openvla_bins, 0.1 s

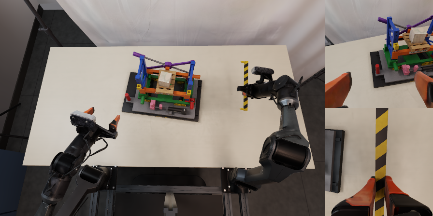R 376 -70 876, -18 2 98, 98 11 17, 13. L -213 25 723, 28 -63 73, 95 29 -12, 91. Camera 980, -3 -33 -94

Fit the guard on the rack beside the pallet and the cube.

109 130 119 131 119 129 0 128 128 128 128 128 128 235
